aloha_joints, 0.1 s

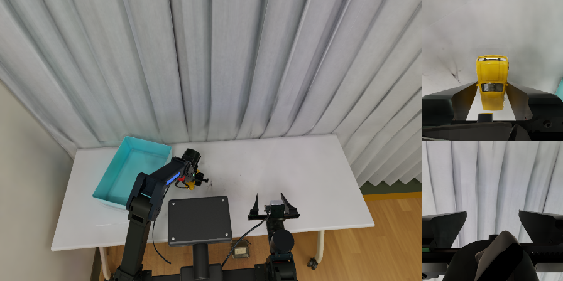R joints -1 4 0 0 1 -2, 246 -249 272, 100 -3 -6, 2 100 -5, 84. L joints -27 132 88 -34 1 -4, 423 43 60, 21 -11 -97, 38 93 -2, 43. Camera -81 -19 1134, 56 -3 -83, -5 -100 0
[-0.472, 2.304, 1.543, -0.585, 0.015, -0.062, 0.51, -0.010, 0.076, 0.000, 0.000, 0.019, -0.032, 1.00]

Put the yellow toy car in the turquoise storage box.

[-0.460, 2.357, 1.635, -0.611, -0.022, -0.254, 0.30, -0.010, 0.076, 0.000, 0.000, 0.019, -0.032, 1.00]
